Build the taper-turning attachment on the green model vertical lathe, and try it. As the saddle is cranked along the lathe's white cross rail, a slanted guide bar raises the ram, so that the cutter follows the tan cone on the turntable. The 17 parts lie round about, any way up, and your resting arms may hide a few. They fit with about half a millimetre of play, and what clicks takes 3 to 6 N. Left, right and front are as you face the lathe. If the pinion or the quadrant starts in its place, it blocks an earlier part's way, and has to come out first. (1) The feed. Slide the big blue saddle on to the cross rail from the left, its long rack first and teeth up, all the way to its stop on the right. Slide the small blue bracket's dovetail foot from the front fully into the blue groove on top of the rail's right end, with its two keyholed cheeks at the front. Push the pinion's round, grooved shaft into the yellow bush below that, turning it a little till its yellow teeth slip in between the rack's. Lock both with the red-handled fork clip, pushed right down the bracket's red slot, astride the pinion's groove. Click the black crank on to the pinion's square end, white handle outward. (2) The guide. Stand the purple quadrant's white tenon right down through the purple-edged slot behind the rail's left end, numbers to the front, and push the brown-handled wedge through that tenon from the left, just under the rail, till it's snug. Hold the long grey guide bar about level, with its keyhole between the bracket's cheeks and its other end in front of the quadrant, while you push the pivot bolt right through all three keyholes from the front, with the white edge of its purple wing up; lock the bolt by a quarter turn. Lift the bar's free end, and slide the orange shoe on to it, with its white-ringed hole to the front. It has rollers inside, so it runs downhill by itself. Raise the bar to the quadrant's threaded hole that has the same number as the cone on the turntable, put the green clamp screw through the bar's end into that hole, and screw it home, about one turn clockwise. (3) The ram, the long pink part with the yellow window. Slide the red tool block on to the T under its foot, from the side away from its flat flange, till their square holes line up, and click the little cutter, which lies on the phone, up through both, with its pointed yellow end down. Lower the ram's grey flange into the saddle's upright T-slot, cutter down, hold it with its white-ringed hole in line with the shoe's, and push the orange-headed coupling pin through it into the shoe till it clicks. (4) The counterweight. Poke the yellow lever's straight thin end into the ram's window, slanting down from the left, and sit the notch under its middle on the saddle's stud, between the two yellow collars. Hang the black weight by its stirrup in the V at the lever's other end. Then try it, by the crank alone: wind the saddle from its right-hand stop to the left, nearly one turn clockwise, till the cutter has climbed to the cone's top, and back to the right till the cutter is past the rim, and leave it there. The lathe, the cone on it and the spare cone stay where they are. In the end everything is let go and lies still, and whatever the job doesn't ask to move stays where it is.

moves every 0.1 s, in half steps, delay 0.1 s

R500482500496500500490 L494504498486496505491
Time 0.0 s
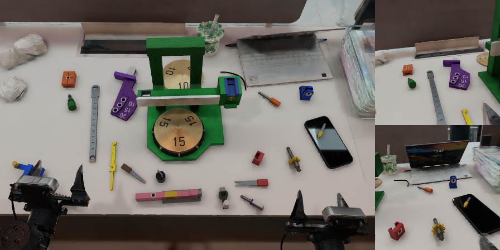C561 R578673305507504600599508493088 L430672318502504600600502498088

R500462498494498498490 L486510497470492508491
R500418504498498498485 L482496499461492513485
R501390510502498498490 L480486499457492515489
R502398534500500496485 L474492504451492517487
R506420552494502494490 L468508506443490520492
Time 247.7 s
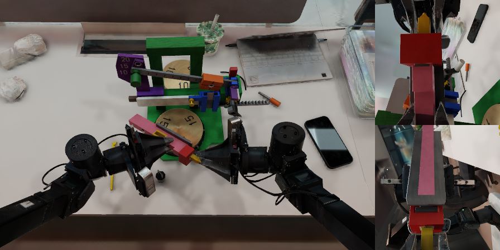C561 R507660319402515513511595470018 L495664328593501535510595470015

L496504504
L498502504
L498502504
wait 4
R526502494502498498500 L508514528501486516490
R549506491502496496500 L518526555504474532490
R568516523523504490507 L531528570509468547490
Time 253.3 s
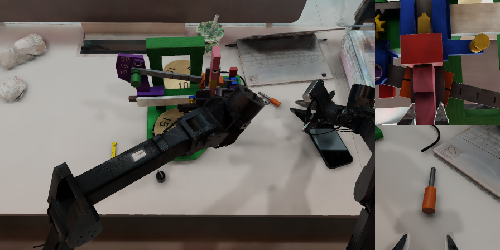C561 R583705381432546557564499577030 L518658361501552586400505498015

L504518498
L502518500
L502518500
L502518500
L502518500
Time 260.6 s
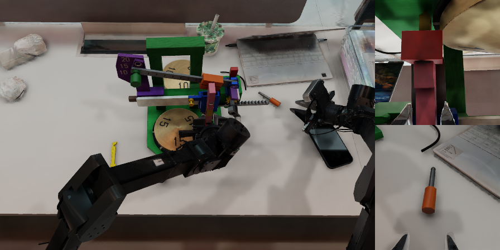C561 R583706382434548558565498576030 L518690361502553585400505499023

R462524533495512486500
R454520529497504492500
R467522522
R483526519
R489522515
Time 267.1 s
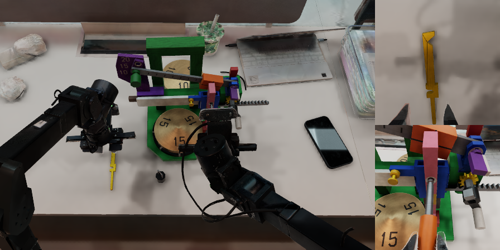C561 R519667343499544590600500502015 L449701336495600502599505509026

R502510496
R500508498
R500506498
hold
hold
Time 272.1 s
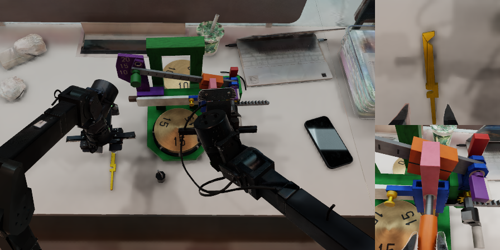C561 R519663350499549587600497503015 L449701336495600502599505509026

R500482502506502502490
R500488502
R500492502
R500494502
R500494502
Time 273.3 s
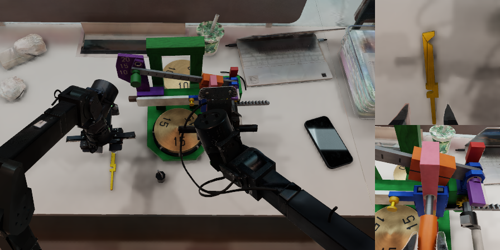C561 R519660351499546589600498502015 L449701336495600502599505509026

R500502506
R501504508
R501506508
R499506508
R501506508
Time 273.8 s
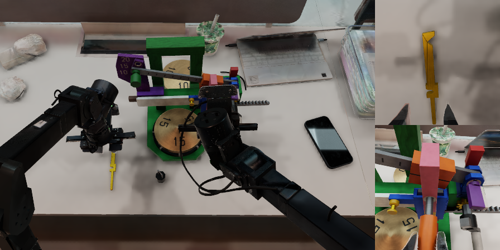C561 R519660352499546589600498502015 L449701336495600502599505509026

R501506510
R501508510
R501508510
R499508510
R499508510
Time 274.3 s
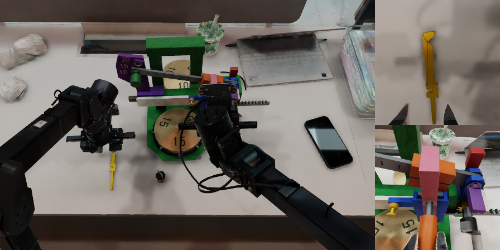C561 R519660353499546589600498502015 L449701336495600502599505509026

R501508508
R500508506
R500508506
R500508506
R500508506
R500508504
R500508504
R500506504
R500508504
R500500500
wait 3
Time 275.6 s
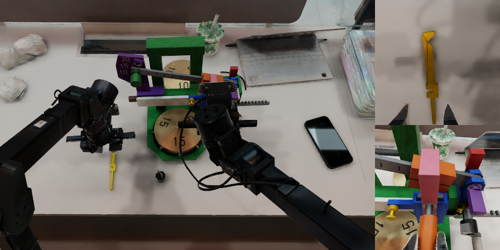C561 R519659353499546589600498502015 L449701336495600502599505509026

hold
R500508500502500504490
R500512498503498508490
R498510500500500504490
R496504500496504498490
R498500498495502490490
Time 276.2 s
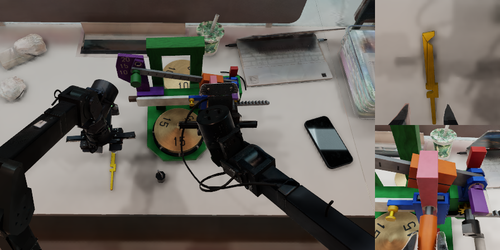C561 R519660354499546589600500501015 L449701336495600502599505509026

R502500496495498486490
R502502496498496494490
R502504496500494504490
R500506496503498512490
R498506494503500514490
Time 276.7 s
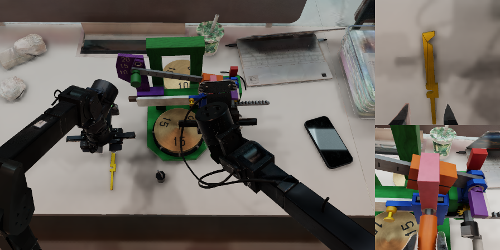C561 R519661354497546589600500503015 L449701336495600502599505509026

R498502500503502508490
R500500506500502500490
R503496510500502496490
R503496514500502494490
R505496512500502494490
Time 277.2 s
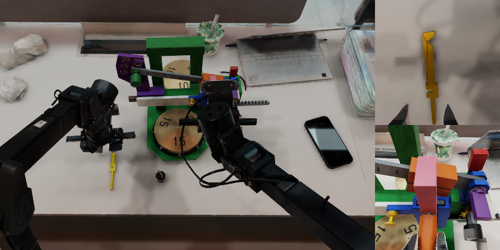C561 R519661356497546589600501502015 L449701336495600502599505509026

R505492510
R505490514504504500490
R505492514506504502490
R505490514506504502490
R503494510504502502490
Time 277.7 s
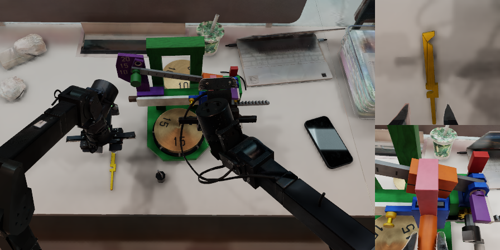C561 R519660356498547588600499502015 L449701336495600502599505509026

R500500506502502500490
R500502502
hold
hold
hold
R500502504
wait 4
R500502504502500500514
R500502504502500500509
R500504500500500498505
R495518490494496494500
R495518490492496497500
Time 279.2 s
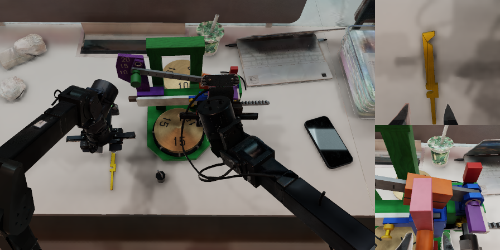C561 R520658358500544590600500500024 L449701336495600502599505509026

R497514492494498498500
R498512494
R498506496
R498504498
hold
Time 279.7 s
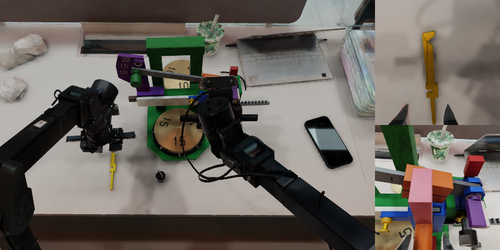C561 R520660357499546589600499501024 L449701336495600502599505509026

hold
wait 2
L502522506
L503544514504500500500
L503558510
L500558504500500502500
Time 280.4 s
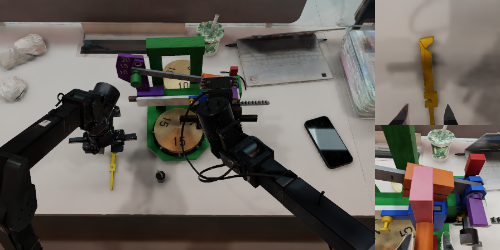C561 R520660357499546589600499501024 L449708337495600502599505509026

L500548500
L498542498
L498530498500500502500
L498524496498500502500
L498514496
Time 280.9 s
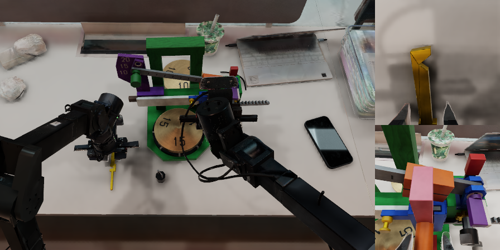C561 R520660357499546589600499501024 L449716337494600501599506509026

L498506498
L498506498500500500474
L498506498500500500474
L502506498498500500488
L504506496498500500491
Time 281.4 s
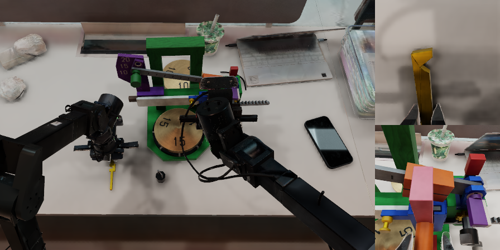C561 R520660357499546589600499501024 L448716337493600501599507509010

L502506496500500500491
L502506498500500500491
L502506498
L502506498
L502506498
L502506498
L502506498
L502506498
L502506498
L502504498
R504494478498502498500 L503480510506498500491
R509486455496504496500 L502456524512496499491
R508464433500500496500 L486432561532488498491
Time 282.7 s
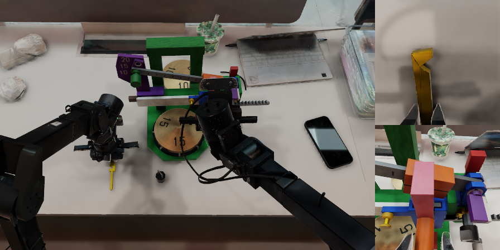C561 R519660353500548588600498501024 L449715338493600503599506510010

R505448423504498500500 L470416592548482497491
R500442416506494502500 L453406609560474498491
R500442412508492501500 L445396612564472498491
R505450420508492501500 L441384604564470498491
R509456427506492502500 L436380595564470498491
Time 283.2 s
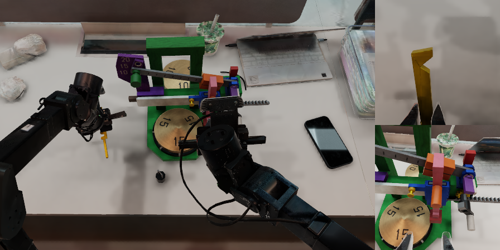C561 R518646333492543590600500509024 L439695360493590542596495528010

R510468439504494502500 L431370583564470498491
R513474449504496502500 L429364575564470498491
R511482461504496502500 L432358559562470500491
R510484467504496502500 L437352550564472500491
R507492483 L451342539568472497491
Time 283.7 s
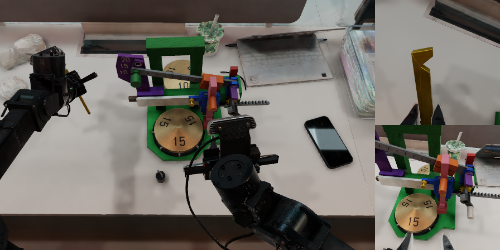C561 R519639322485539591599503515024 L424666376480562576588477542010

R506498494 L464336533570474495491
R506502500 L495336520571480489491
R506502500 L525336512573488487491
R504502500 L570358503569500481491
R504500500 L598380497561506480491
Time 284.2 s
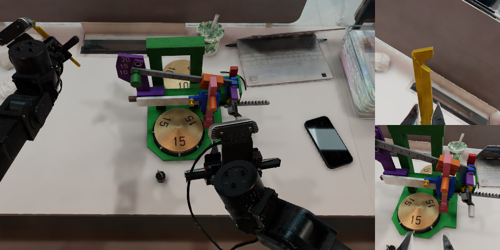C561 R519638320485539591599502516024 L427634381473519594580449533010

L617412488549512477491
L623430480542514473491
L622454472534514470491
L622464464530514468491
L619486456524514466491
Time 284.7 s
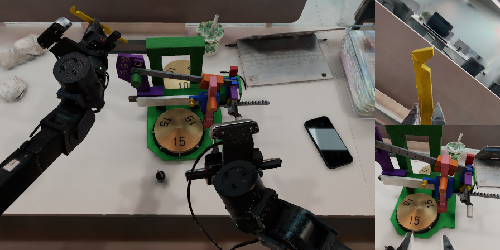C561 R520638321485539591599502515024 L456623378487497599572431507010

L617504450518514465491
L599532453506510468491
L583548456500508472491
L556556466497502478491
L538558473495498484491
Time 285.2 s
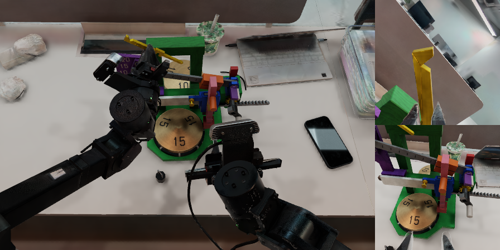C561 R520638321485539591599502515024 L485634366497495600555417498010

L525548478495496486491
L519542481495496486491
L515536481497496488491
L513536483497496488491
L513532483497498490491
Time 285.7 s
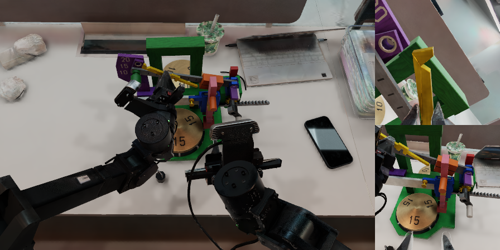C561 R520638321485539591599502515024 L491648361496502600551414504010

L511530483499498490491
L511526485499498490491
L511522487499498492491
L508520493502498494491
L506520500504498494491
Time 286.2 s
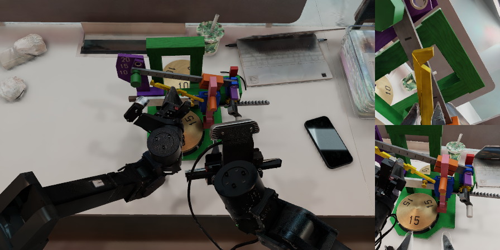C561 R520638321485539591599502515024 L494657358496506600548413507010

L502520504502498496491
L502518506
L500506504
L498496502
L498486500
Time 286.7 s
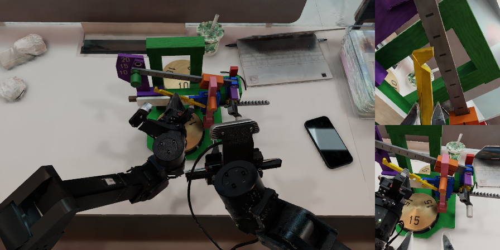C561 R520638321485539591599502515024 L495663359496507600548413508010

L496488500
L498490500
L498494500
L498494500
L500494500
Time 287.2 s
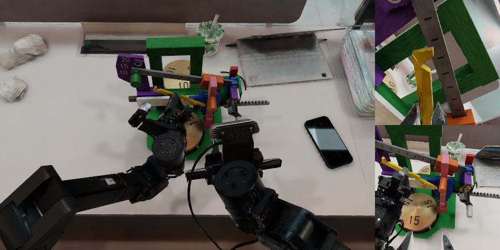C561 R520638321485539591599502515024 L495662359495505600547412507010

hold
hold
hold
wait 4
L502504500498494502491
L502506500498490504491
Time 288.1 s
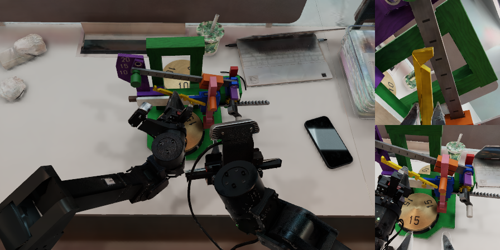C561 R520638321485539591599502515024 L495661359494505600546412507010

L504508500498494504491
L502512500
L502510500
L502510500
L502510502
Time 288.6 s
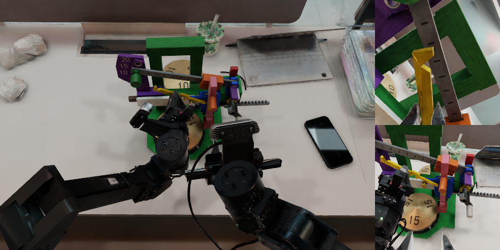C561 R520638321485539591599502515024 L495661359491505599547412509010

L500506500
L500504500
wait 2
L502502502
L502504502500498500491
L504504502
hold
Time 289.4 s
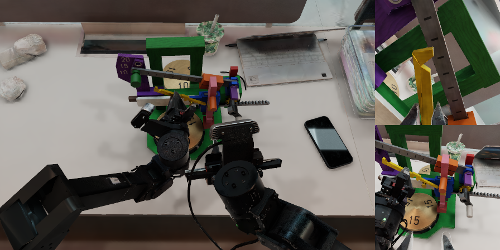C561 R520638321485539591599502515024 L495663359490506599548413510010

L504498500
L504498500
L504500500
L504498500
L504498502
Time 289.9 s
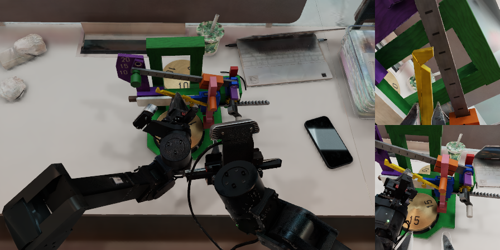C561 R520638321485539591599502515024 L496664359490506599548413510010

L504498502
L504498500
L504498500
L506498500
L506500500
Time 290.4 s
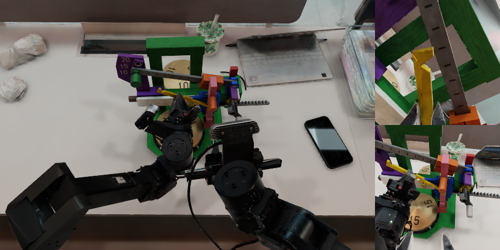C561 R520638321485539591599502515024 L497664359490506599548413510010

L508500499
L512502499500502498491
L514502501
L516504501
L516508501
